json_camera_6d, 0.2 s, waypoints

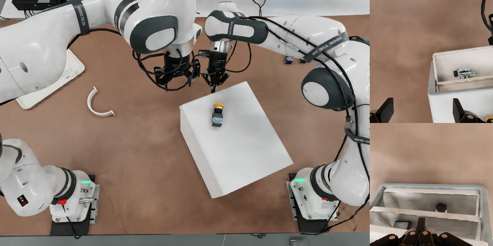R 128 -145 996, -8 88 47, 95 -8 31, 0. L -24 -125 749, -1 47 88, 97 -22 13, 78. Camera 1024, -1 -36 -93
{"right": {"position": [0.128, -0.145, 0.996], "rotation": [-0.313, -0.467, 0.827, 0.947, -0.080, 0.313], "gripper": 0.000}, "left": {"position": [-0.024, -0.125, 0.749], "rotation": [-0.253, -0.856, 0.451, 0.967, -0.220, 0.127], "gripper": 0.078}}

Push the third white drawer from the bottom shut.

{"right": {"position": [0.146, -0.105, 0.967], "rotation": [-0.276, -0.332, 0.902, 0.959, -0.028, 0.283], "gripper": 0.000}, "left": {"position": [0.013, -0.105, 0.743], "rotation": [-0.164, -0.823, 0.543, 0.986, -0.139, 0.088], "gripper": 0.078}}
